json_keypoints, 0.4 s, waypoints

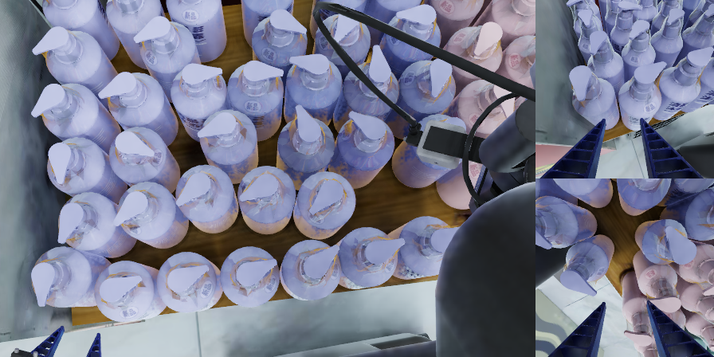R 215 -183 246, 0 1 -100, 85 -53 0, 53. L 127 341 203, 75 -28 -60, -35 -94 0, 45. Camera 129 103 978, 20 -3 -98, -17 -99 0
{"right": {"points": [214.7, -184.1, 366.2, 184.1, -164.3, 246.2, 245.8, -202.6, 246.1]}, "left": {"points": [37.1, 374.2, 274.9, 116.0, 310.3, 203.1, 138.6, 371.2, 203.2]}}

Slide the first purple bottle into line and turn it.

{"right": {"points": [214.7, -183.8, 366.1, 183.8, -163.9, 246.2, 246.1, -202.6, 246.1]}, "left": {"points": [17.5, 374.8, 291.7, 110.5, 337.5, 218.5, 114.2, 401.0, 218.5]}}
